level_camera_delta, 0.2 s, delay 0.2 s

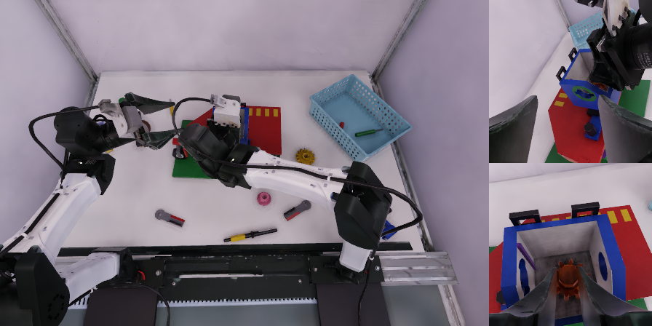R -31 620 440, 16 25 96, 99 0 -17, 20. L -162 527 400, 92 -8 38, 38 39 -84, 59. Camera 837, 1 88 47, 100 -1 0

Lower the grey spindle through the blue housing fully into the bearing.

R499502500499500500515 L500500500500500500501
